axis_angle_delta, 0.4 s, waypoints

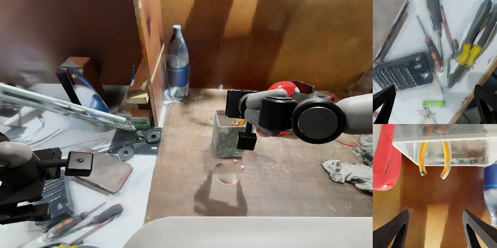R 469 -105 240, 82 -17 -54, 17 98 -5, 62. L 227 348 181, -1 5 -100, -97 -26 0, 89. Base. Camera 66 61 566, 70 0 -72, 0 -100 0

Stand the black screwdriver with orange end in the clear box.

right position: -0.2 0.0 0.0; gripper: 6.3
left position: 0.0 0.0 0.0; rotation: 0.35 -0.28 -0.89 0.7
base: 0.0 0.0 0.0
